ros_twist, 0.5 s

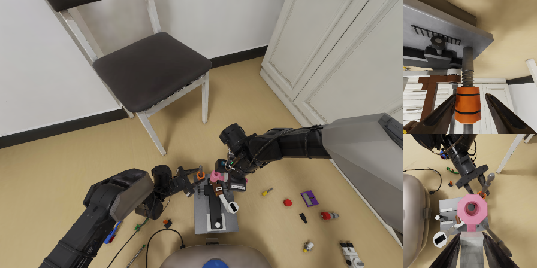R 366 -50 292, -3 21 -98, 100 -8 -5, 30. L 411 46 167, 44 -82 -38, 88 47 1, 43. Camera 230 40 823, 51 0 -86, -1 -100 0

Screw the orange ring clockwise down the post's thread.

right_twist: {linear: {x: 0.000, y: 0.000, z: 0.000}, angular: {x: 0.00, y: 0.00, z: 0.00}}
right_gripper: {position: 0.014}
left_twist: {linear: {x: 0.000, y: -0.002, z: 0.002}, angular: {x: 0.00, y: 0.00, z: 0.24}}
left_gripper: {position: 0.021}
